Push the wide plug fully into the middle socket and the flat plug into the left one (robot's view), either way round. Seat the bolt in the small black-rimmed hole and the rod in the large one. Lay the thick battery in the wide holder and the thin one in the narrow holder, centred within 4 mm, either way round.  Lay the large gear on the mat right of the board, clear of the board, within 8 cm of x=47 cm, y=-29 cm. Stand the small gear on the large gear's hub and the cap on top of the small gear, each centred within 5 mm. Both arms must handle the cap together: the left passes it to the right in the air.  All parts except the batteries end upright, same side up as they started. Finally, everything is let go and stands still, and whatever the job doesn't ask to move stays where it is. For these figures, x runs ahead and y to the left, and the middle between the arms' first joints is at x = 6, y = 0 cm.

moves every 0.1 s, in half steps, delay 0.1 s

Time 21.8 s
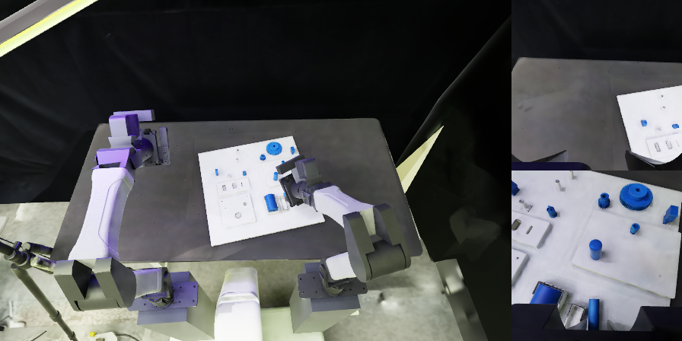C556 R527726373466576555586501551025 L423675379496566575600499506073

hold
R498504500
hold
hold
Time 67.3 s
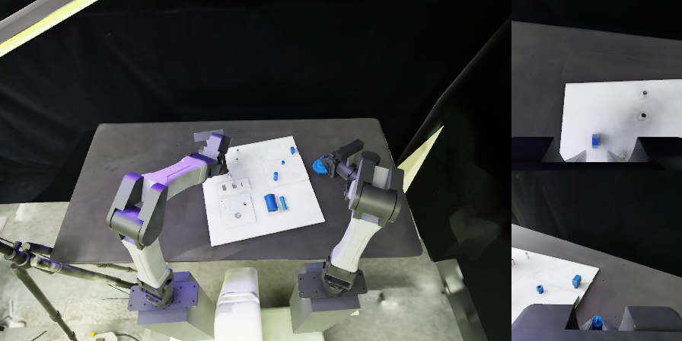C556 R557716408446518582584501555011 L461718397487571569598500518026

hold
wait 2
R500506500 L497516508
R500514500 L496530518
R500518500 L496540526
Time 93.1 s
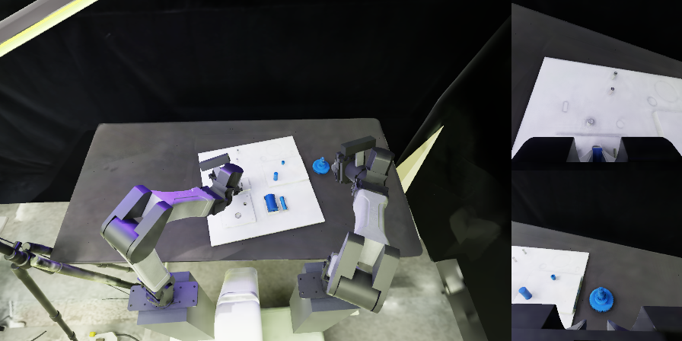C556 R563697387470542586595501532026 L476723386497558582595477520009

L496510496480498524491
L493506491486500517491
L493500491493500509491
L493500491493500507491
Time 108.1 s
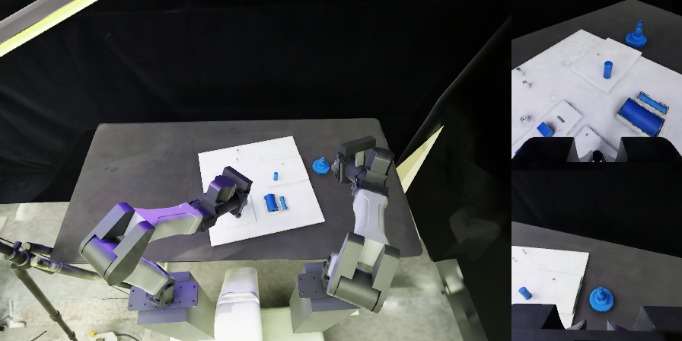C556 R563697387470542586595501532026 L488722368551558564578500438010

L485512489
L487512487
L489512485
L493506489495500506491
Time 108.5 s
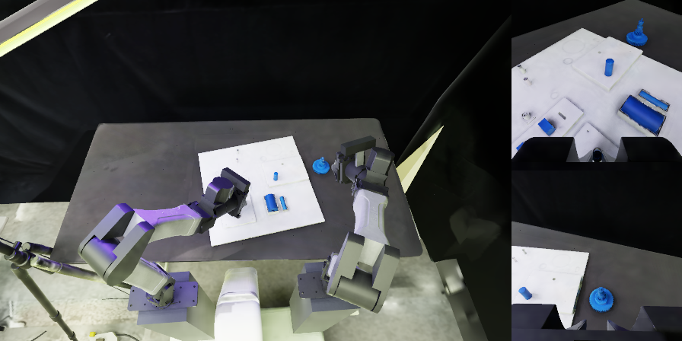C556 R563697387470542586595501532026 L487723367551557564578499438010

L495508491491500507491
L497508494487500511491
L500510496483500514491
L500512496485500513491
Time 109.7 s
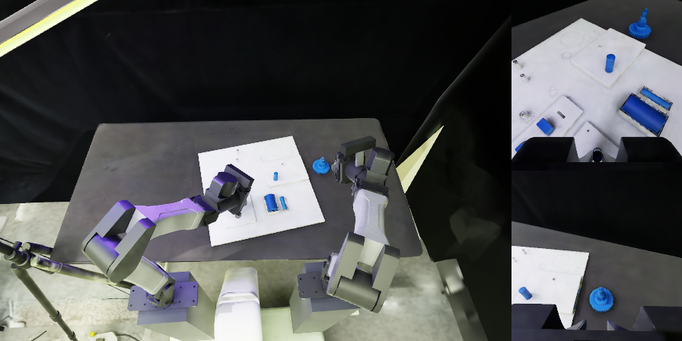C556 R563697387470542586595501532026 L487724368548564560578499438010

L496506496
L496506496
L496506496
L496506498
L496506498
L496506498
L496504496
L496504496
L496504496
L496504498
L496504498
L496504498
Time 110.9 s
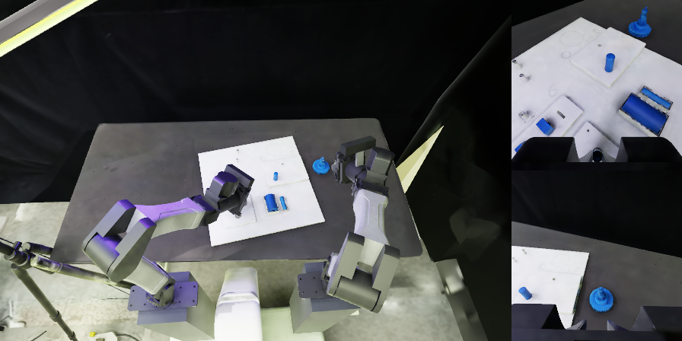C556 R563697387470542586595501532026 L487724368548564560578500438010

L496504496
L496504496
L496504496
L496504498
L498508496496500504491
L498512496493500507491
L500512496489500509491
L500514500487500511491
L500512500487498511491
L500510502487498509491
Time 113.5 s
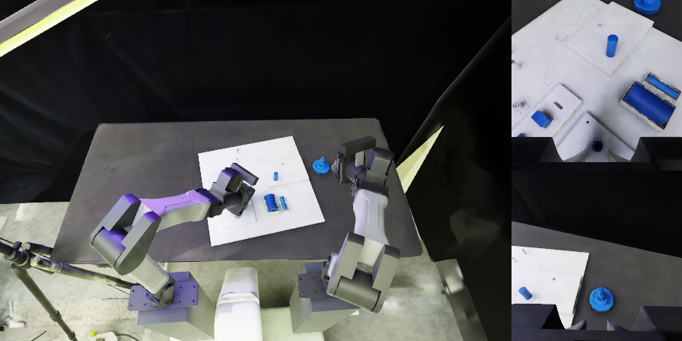C556 R563697387470542586595501532026 L486727366541575552578500438028

hold
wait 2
L502484500500500500506
L502470500500500500506
L502442500500500500505
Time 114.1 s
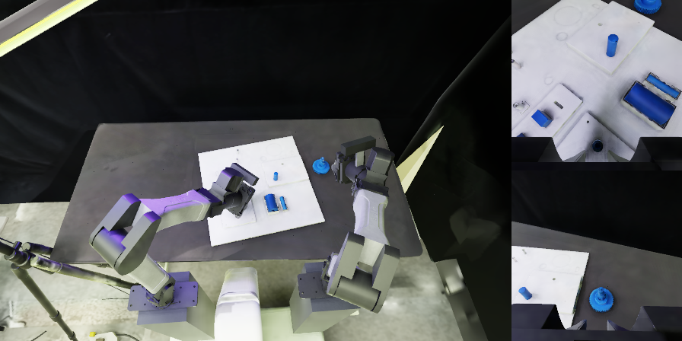C556 R563697387470542586595501532026 L485727366540576551578501438030

L506416501
L517390514509502491500
L535364535518502484500
L569374573526502478500
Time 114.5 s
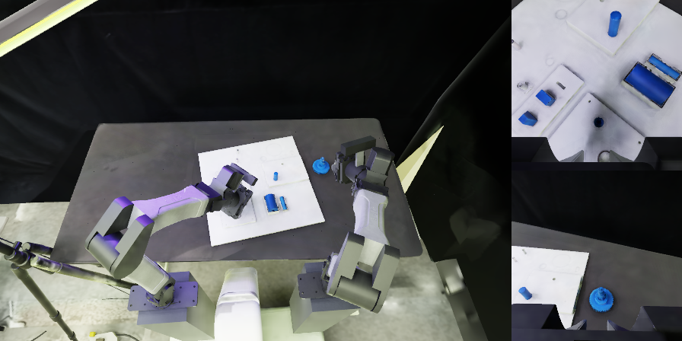C556 R563697387470542586595501532026 L481724361533584543579501438033

L597396596529504475500
L623432618529506475500
L640460630526508476500
L638462630527506474500
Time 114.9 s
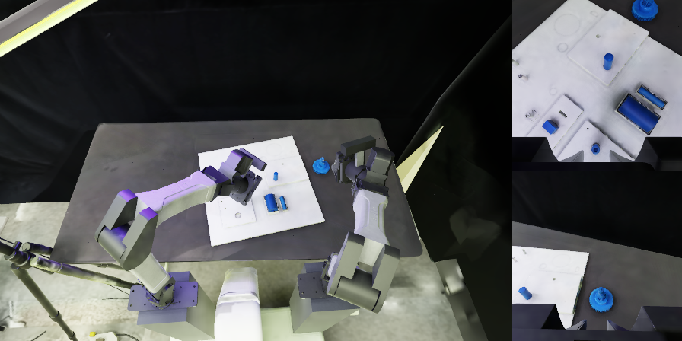C556 R563697387470542586595501532026 L490717370535583544577501437033

L638446632533506469500
L618428614535504467500
L605422600535504465500
L581424576531504469500
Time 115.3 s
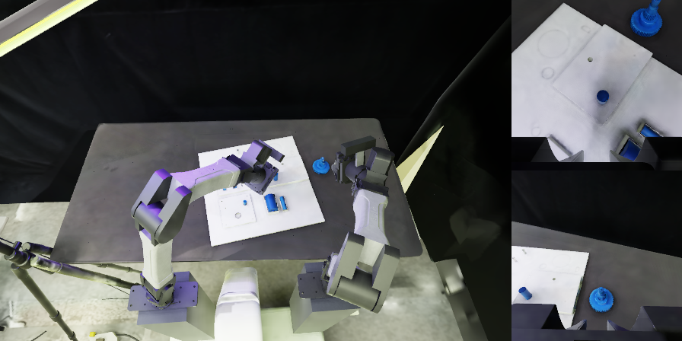C556 R563697387470542586595501532026 L502721381536583543576501435033

L566428563529504471500
L559432554527504472500
L557432552527504472500
L557432552527502472500
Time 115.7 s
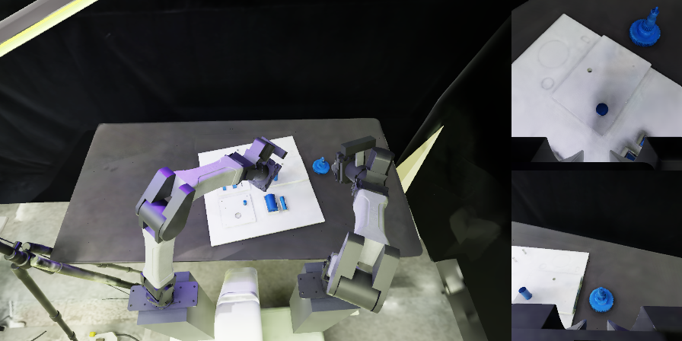C556 R563697387470542586595501532026 L504721383537582544576501435033

L557432554527502472500
L556434550527502474500
L546446543522502478500
L535462529518502484500
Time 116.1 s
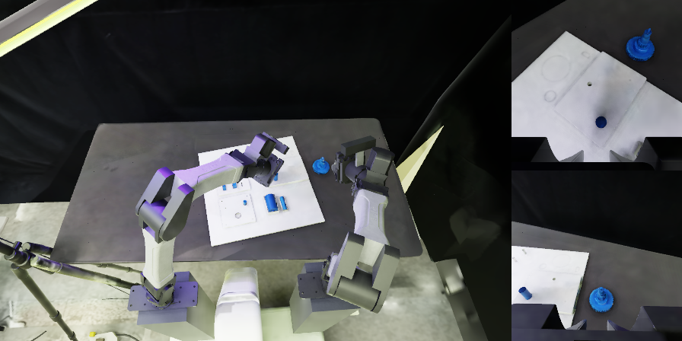C556 R563697387470542586595501532026 L508716387541577548576501435033

L522476520513502487500
L515482515509500491500
L507488509507500495500
L500494502
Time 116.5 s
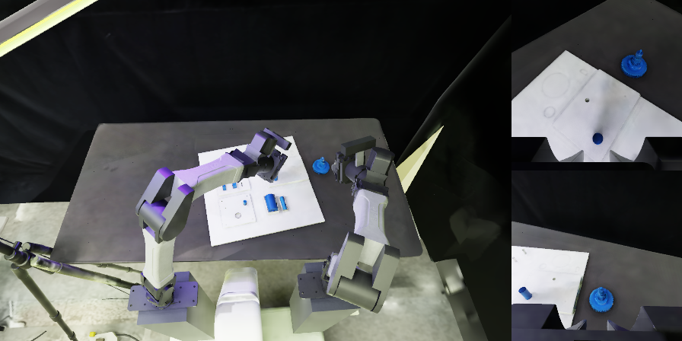C556 R563697387470542586595501532026 L512713390546572552575500434033

hold
L494502497
L494502495
L494502495
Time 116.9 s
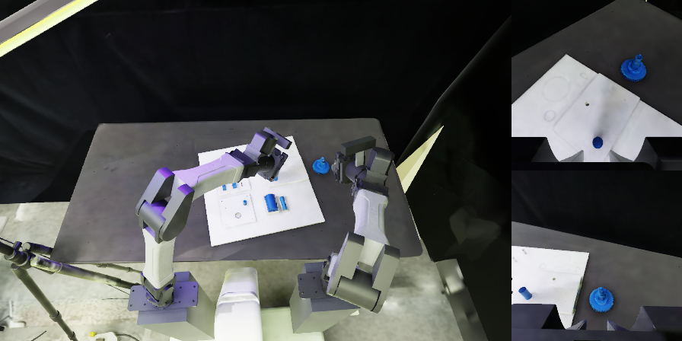C556 R563697387470542586595501532026 L512712390547571553575500434033

L494502495
L494502495
L496498498
L498496500
L498494500
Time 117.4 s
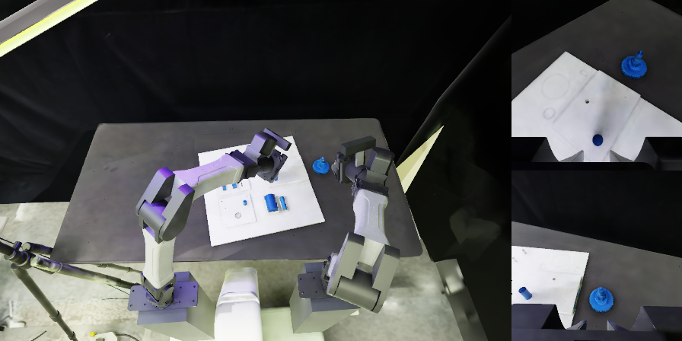C556 R563697387470542586595501532026 L512713390546571553575500434033

L500494500
L500494500
L500496500
hold
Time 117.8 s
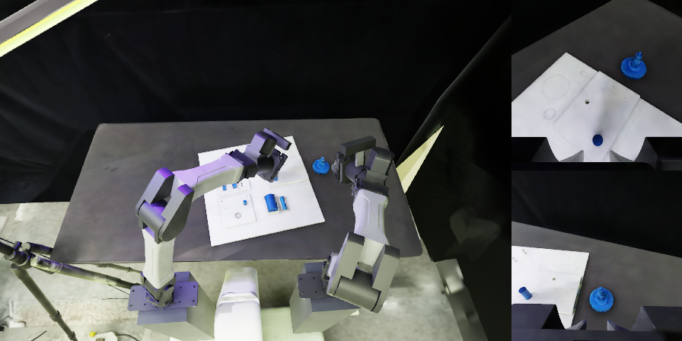C556 R563697387470542586595501532026 L512713390546571553575500434033

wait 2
L504512504
L507524507
L513540511
L517556516
L518568518
L517578516
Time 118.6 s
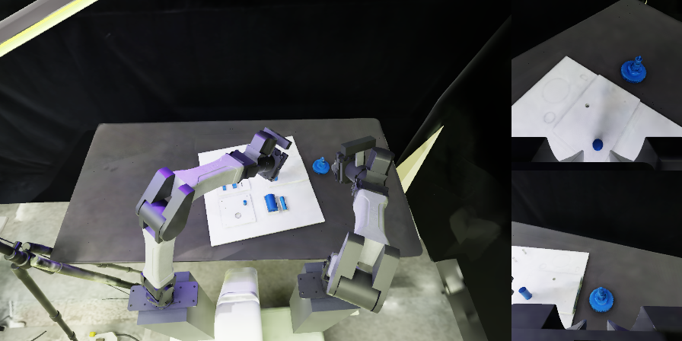C556 R563697387470542586595501532026 L513713391547569554575500434033

L511568509494500503500
L510550505
L508536505
L508530505
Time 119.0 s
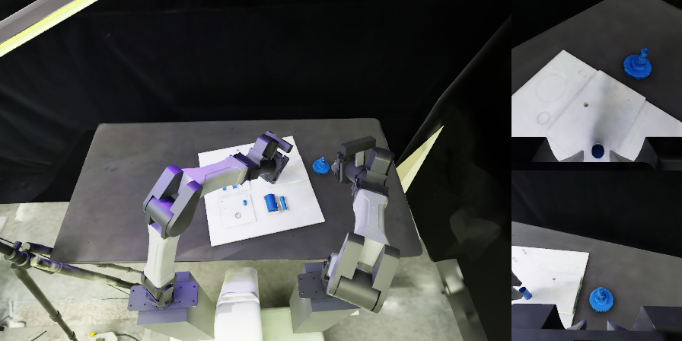C556 R563697387470542586595501532026 L514719392547571553575500434033

L508532505
L506532505
L506528503
L504518500
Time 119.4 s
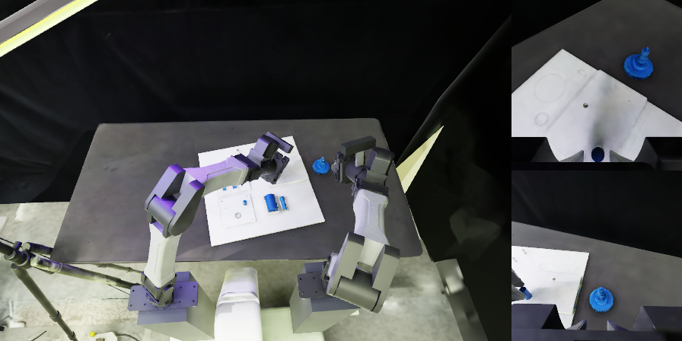C556 R563697387470542586595501532026 L514722393546572553575500434033

L504504502
L504494502
L502494504
L502494502
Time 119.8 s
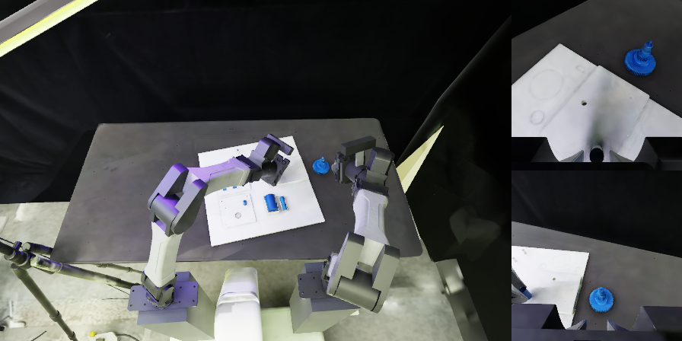C556 R563697387470542586595501532026 L514723393546572552575500434033

L500496502
L500496502
L500496502
L500496502
hold
L500496502
L500496502
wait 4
L500498500502500500467
L500498500502500500467
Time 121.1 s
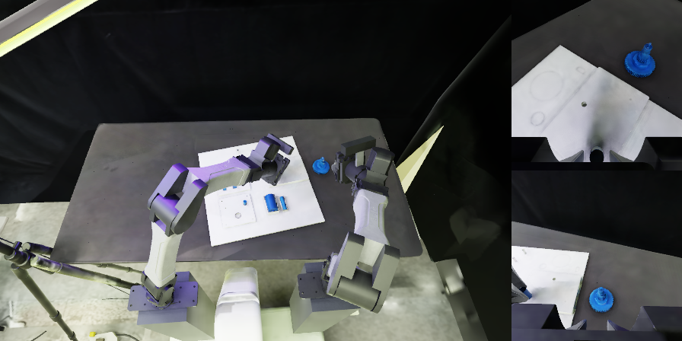C556 R563697387470542586595501532026 L515723393546572552575500434026

L500500500500500500480
L500500500500500500487
L500500500500500500487
L500500500500500500487
L500494500
L500488500502500498490
L500480500
L500472500504500496490
L500462500505500494490
L500454500507500495490
L500444500509500493490
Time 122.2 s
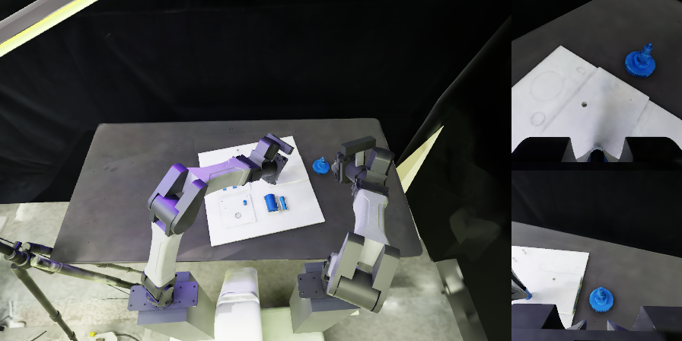C556 R563697387470542586595501532026 L515722393546571553575500434013

L500440500509500493490
L486430483509500493490
L469424467507500495490
L435422427507500495490
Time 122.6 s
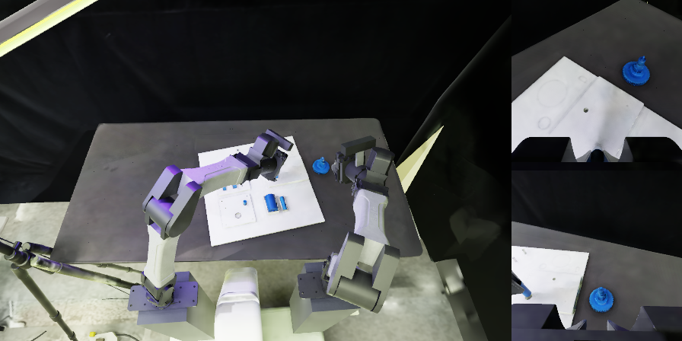C556 R563697387470542586595501532026 L514715393548568556575500434013

L407428397505500494490
L385456375504498496490
L384476372507498495490
L391520379507498495490
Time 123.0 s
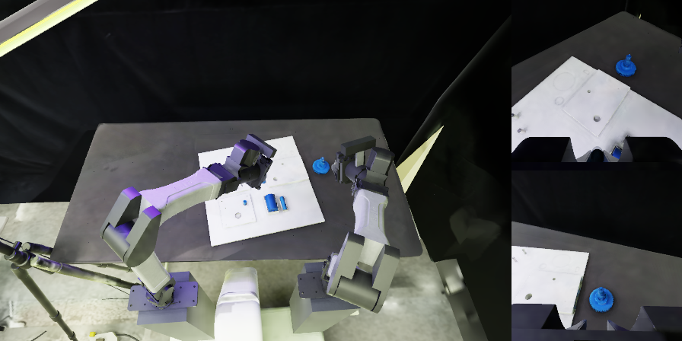C556 R563697387470542586595501532026 L498702374551562559575500434013

L398554390507498495490
L423576420504498496490
L445584447504498496490
L476564480507498495490
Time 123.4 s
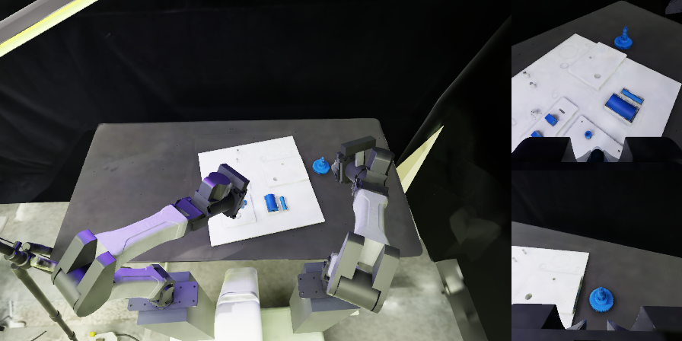C556 R563697387470542586595501532026 L485711358551562560576500435013

L492546497507498495490
L503522508509500493490
L505518511507500495490
L498518504
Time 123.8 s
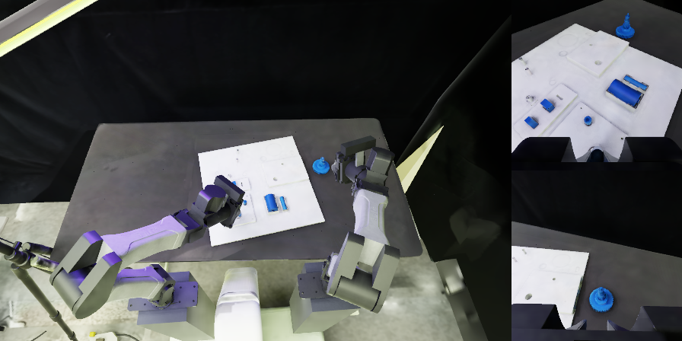C556 R563697387470542586595501532026 L483718356552559561576500435013

L494520499
L492516497
L492518495
L491520491
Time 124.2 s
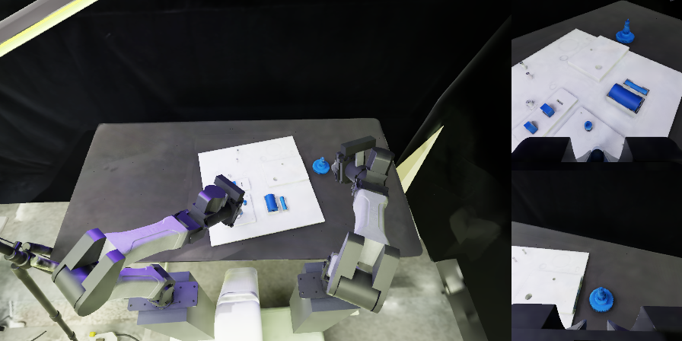C556 R563697387470542586595501532026 L484718358553557563576500435013

L489520491
L491520491
L494512495
L498506498
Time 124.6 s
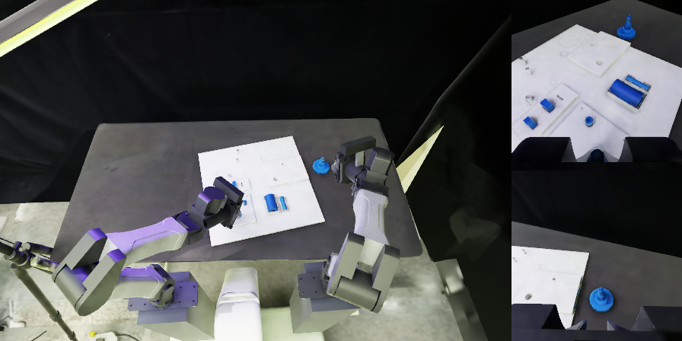C556 R563697387470542586595501532026 L483720357553558562576500435013

hold
hold
L492504495
L487508493
L485508491
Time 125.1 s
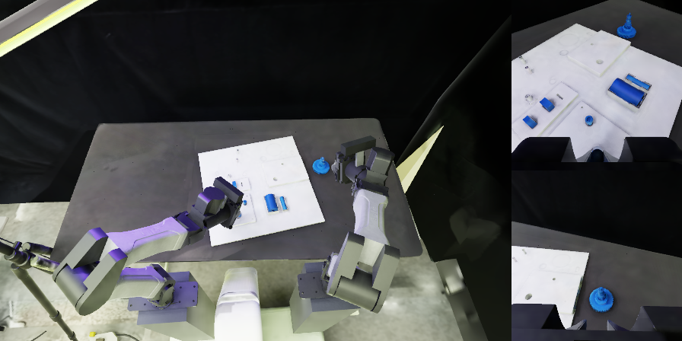C556 R563697387470542586595501532026 L482721357553558562576499435013

L485508487
L485508485
L487510485
L491506489495498506490
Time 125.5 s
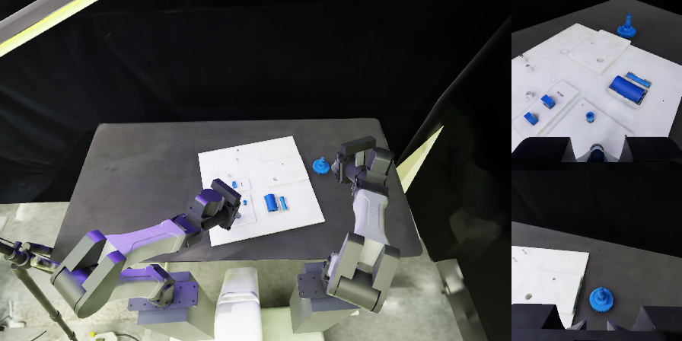C556 R563697387470542586595501532026 L481721356553557562576499435013

L493508491491498509490
L497510494487498513490
L498510498482498516490
L496510498485498515490
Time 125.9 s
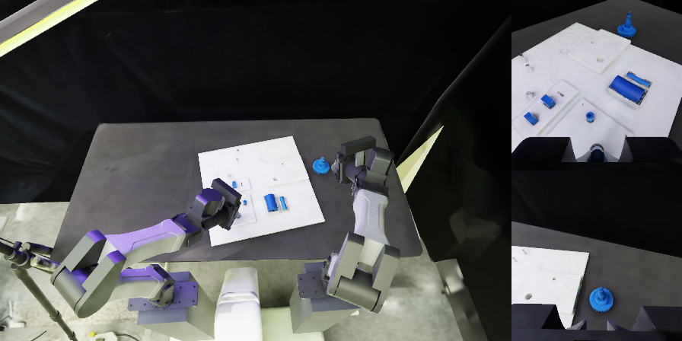C556 R563697387470542586595501532026 L481722356553559561576499435013

L494506495489498511490
L494502495493498507490
L494502495495498506490
L494502495495498506490
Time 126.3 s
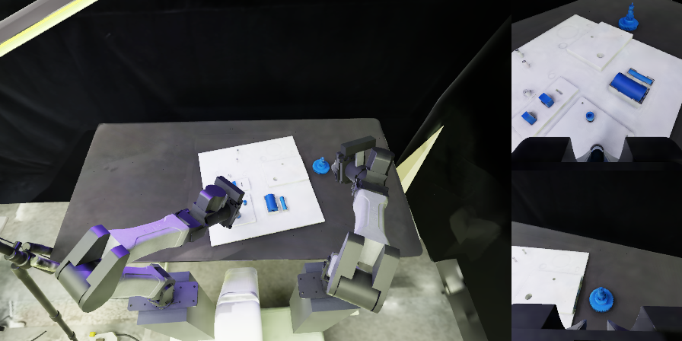C556 R563697387470542586595501532026 L482722357551563559576499435013

L494502495495498506490
L494504495495498506490
L494504495495498506490
L494506495
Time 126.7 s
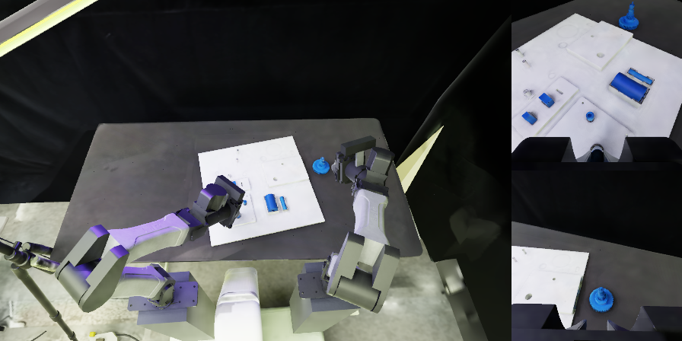C556 R563697387470542586595501532026 L482722357550564559576499435013

L494506495
L494508495
L494508495
L494508495
L494506495
L494508495
L494506495
L494506495
L494506495
L494506495
L494506495
L494506495
L496506496
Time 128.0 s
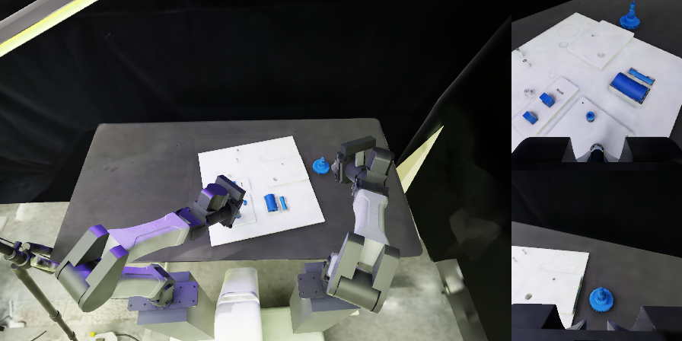C556 R563697387470542586595501532026 L482722356549564559577500436013

L496506496
L494506495
L496506496
L496510496495500506490
L496514496491500507490
L498516498489500509490
L500516498487500511490
L500514498487500511490
L500512500487502511490
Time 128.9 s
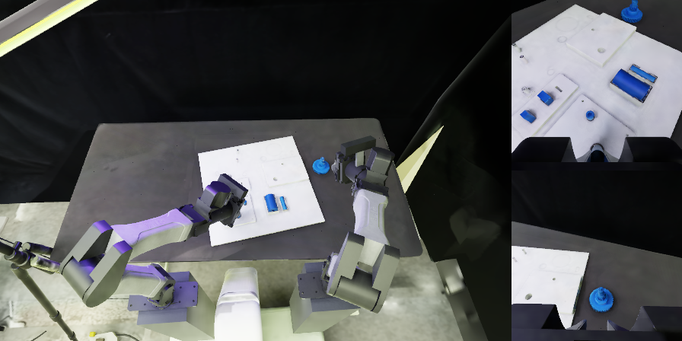C556 R563697387470542586595501532026 L482723357547569556577500436013

L500510500491502507490
L500510500496502504490
L502510498
L500510496500502498490
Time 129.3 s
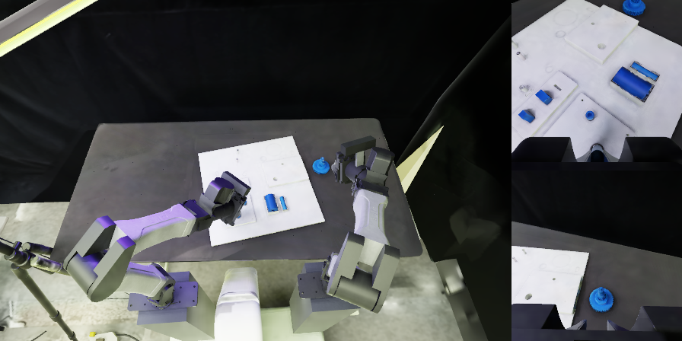C556 R563697387470542586595501532026 L482723357545572553577500436013

L502506498
L502502498
L502502498
L502502498
L502502498
L504502498
L502502498
L502502498
L504502498
L504502498
L504494498
L504486496
L504486496500502500517
L504486498500502500517
L502488498500500500516
L515474515509500493500
L525462531517500486500
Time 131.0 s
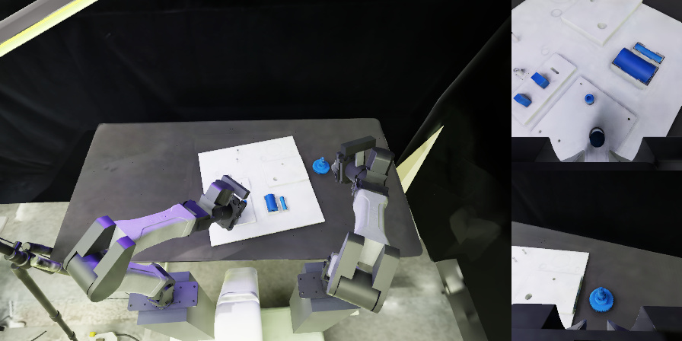C556 R563697387470542586595501532026 L478726352540579547577500436030

L533456537520500484500
L533456537520500484500
L531456537520500484500
L522442526517500486500
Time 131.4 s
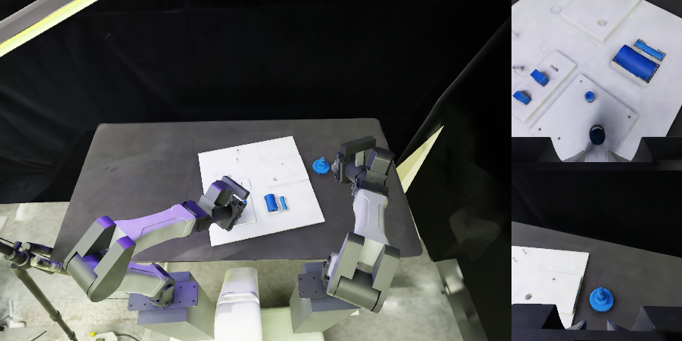C556 R563697387470542586595501532026 L478726352540578547577500436029

L511432513515500487500
L496422496511500491500
L480426476
L465442471496498502500
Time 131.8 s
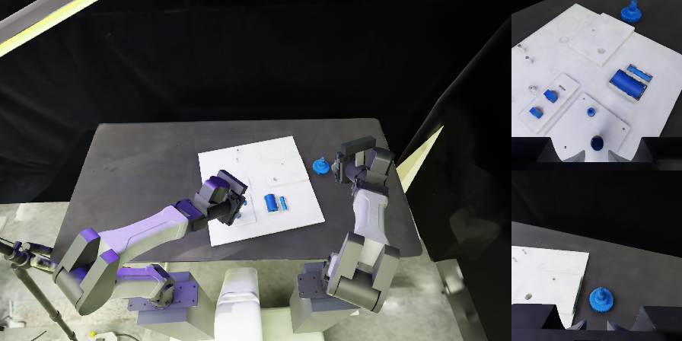C556 R563697387470542586595501532026 L480715355546570554577500436029

L453456471493494505500
L427476491491484507500
L403488509493472505500
L373490528496460504500
